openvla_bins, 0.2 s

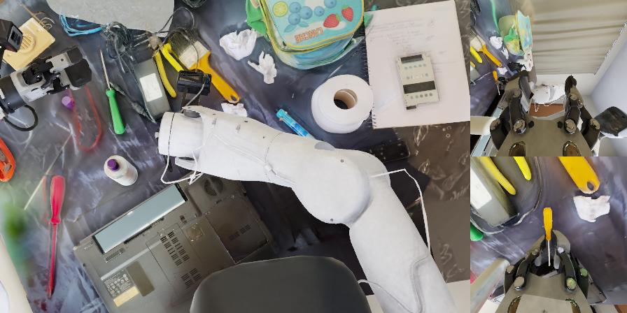R -80 -58 1279, 0 -11 99, 99 11 1, 9. L -266 -165 1005, 89 -44 13, 8 -12 -99, 66. Camera 1286, 0 -17 -99

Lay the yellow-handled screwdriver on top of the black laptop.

130 133 108 128 126 119 0 128 128 128 128 128 128 141
